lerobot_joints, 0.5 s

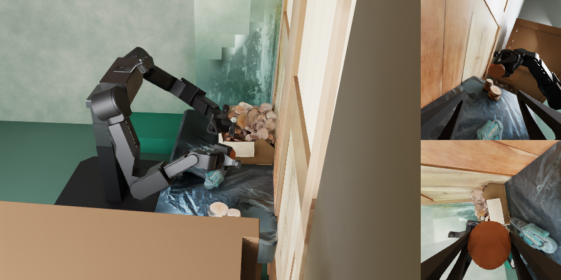R joints -22 15 3 -102 -80 -39 72, 477 -139 239, 44 81 -40, -13 -38 -91, 61. L joints 37 -35 -58 88 66 -28 -1, 447 16 247, 34 -94 5, -90 -31 30, 84. Camera 546 -1549 1284, -9 82 -56, 99 11 0
{"right_j1.pos": -21.7, "right_j2.pos": 15.2, "right_j3.pos": 3.3, "right_j4.pos": -101.9, "right_j5.pos": -80.3, "right_j6.pos": -39.4, "right_j7.pos": 71.6, "right_grip.pos": 61, "left_j1.pos": 37.0, "left_j2.pos": -34.6, "left_j3.pos": -57.8, "left_j4.pos": 88.1, "left_j5.pos": 66.1, "left_j6.pos": -28.4, "left_j7.pos": -1.0, "left_grip.pos": 84}

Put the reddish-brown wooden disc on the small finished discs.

{"right_j1.pos": -14.8, "right_j2.pos": 34.1, "right_j3.pos": 8.2, "right_j4.pos": -108.0, "right_j5.pos": -70.7, "right_j6.pos": -26.0, "right_j7.pos": 67.6, "right_grip.pos": 48, "left_j1.pos": 35.0, "left_j2.pos": -37.1, "left_j3.pos": -55.7, "left_j4.pos": 89.1, "left_j5.pos": 66.7, "left_j6.pos": -30.3, "left_j7.pos": -1.2, "left_grip.pos": 85}
